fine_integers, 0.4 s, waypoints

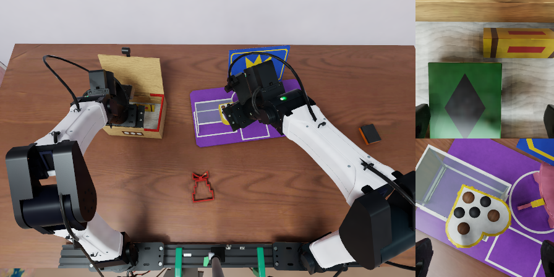R 397 -60 157, 43 27 -86, 55 -84 1, 84. L 414 287 61, 35 -4 -93, -8 -100 1, 88. Camera 67 36 793, 35 -1 -94, 0 -100 1
39700,-6009,15650,-27798,-8316,-7664,8364,41437,28698,6114,30640,-1177,5615,8760

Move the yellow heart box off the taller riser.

39359,-5578,15047,-27687,-8558,-7468,8428,42094,29081,6543,30688,-1109,5911,8844
